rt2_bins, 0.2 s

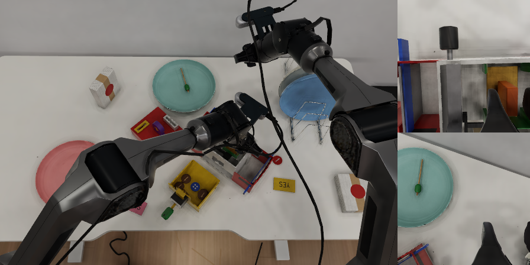R 544 -158 206, 47 15 -87, 34 -94 2, 35. L 344 -118 108, 24 -19 -95, -63 -78 0, 29. Camera -2 1 854, 44 -2 -90, -1 -100 2

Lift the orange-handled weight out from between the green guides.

0 128 128 128 128 128 128 165 129 128 128 128 128 128 253
